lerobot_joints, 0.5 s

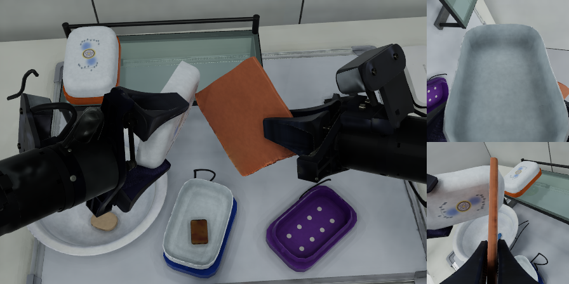R joints 24 71 -49 70 34 -59, 285 -70 292, 49 77 -42, 67 -63 -38, 6. L joints -32 69 -47 -67 18 -19, 280 51 294, 58 -71 -40, 28 -28 92, 77. Camera 2 7 729, 52 -2 -85, -5 -100 -1
{"right_j1.pos": 24.2, "right_j2.pos": 70.6, "right_j3.pos": -49.0, "right_j4.pos": 70.2, "right_j5.pos": 33.9, "right_j6.pos": -59.3, "right_grip.pos": 6, "left_j1.pos": -31.9, "left_j2.pos": 68.7, "left_j3.pos": -46.7, "left_j4.pos": -67.1, "left_j5.pos": 17.7, "left_j6.pos": -18.7, "left_grip.pos": 77}

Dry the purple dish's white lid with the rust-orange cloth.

{"right_j1.pos": 34.8, "right_j2.pos": 60.0, "right_j3.pos": -46.0, "right_j4.pos": 60.2, "right_j5.pos": 31.6, "right_j6.pos": -45.8, "right_grip.pos": 0, "left_j1.pos": -32.2, "left_j2.pos": 68.7, "left_j3.pos": -46.8, "left_j4.pos": -66.9, "left_j5.pos": 17.9, "left_j6.pos": -18.8, "left_grip.pos": 66}
